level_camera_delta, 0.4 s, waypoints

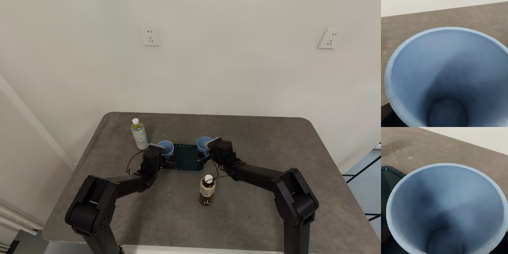R 76 739 544, -47 47 75, 85 1 53, 73. L -119 749 519, 26 47 84, 96 0 -29, 71. Camera 840, 0 73 68, 100 0 0

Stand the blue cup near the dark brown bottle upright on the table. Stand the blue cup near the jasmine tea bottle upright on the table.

R628497405500524500459 L429497406500494500459
